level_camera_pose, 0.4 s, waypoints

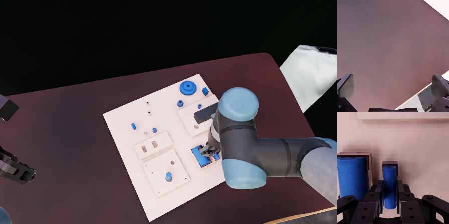R 144 719 254, 0 100 0, 89 0 45, 13. L -284 440 130, 2 100 4, 89 0 -46, 85. Camera 759, 0 88 48, 100 0 0
R536680313500600500589500545013 L429610282502600504589500454085

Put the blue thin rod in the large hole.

R536680314500600500589500545003
